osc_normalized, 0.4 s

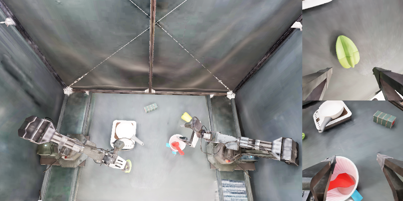R 98 -183 161, 28 83 -48, 90 -40 -16, 68. L -97 142 84, -9 -44 -89, -31 -84 44, 69. Camera -220 5 1234, 43 -1 -90, 2 -100 2

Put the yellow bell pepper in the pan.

[0.247, -0.178, -0.192, -0.403, -0.021, -0.120, -0.98, 0.000, 0.001, -0.002, 0.000, 0.000, 0.000, -1.00]
